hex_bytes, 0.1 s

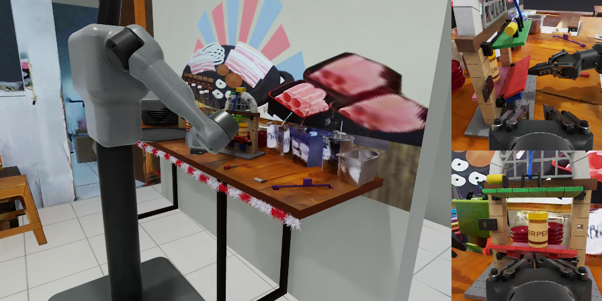R 34 306 1435, 46 15 88, 89 -1 -46, 5. L -79 294 1496, 70 50 -51, -59 0 -81, 25. Camera 399, 0 25 97, 100 -1 0

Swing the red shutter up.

84C81186A800800800F3B800800800800800800B87
